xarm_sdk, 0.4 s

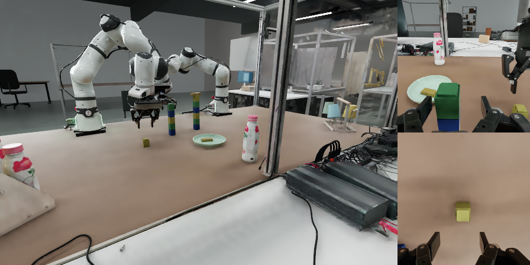R 429 -303 108, -21 1 -98, -11 -99 2, 64. L 323 -121 172, 96 -3 -27, -2 -100 3, 76. Camera 1441 -610 386, -81 51 -29, 53 85 0
right.set_servo_cartesian([429.0, -302.7, 108.4, 179.0, 12.3, -6.6])
right.set_gripper_position(614)
left.set_servo_cartesian([323.0, -121.0, 172.0, 173.1, -74.2, 5.6])
left.set_gripper_position(737)

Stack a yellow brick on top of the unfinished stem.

right.set_servo_cartesian([432.2, -307.3, 78.2, 180.1, 12.4, -5.2])
right.set_gripper_position(616)
left.set_servo_cartesian([322.1, -110.3, 172.5, 180.8, -73.0, -1.7])
left.set_gripper_position(735)
